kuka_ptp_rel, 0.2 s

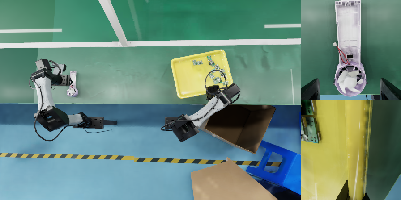R joints -53 75 56 -62 -23 27, 192 -462 119, 39 11 -91, -90 -17 -41, 6. L joints 25 86 69 -68 2 25, 251 419 119, 9 0 -100, -1 -100 0, 67. Camera 4 -188 1258, 12 6 -99, 1 -100 -6

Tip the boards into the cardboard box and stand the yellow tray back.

R: PTP_REL {A1 -10.47, A2 6.49, A3 6.93, A4 -2.57, A5 -0.12, A6 -4.37}
R: GRIP(0.0)
L: GRIP(67.0)
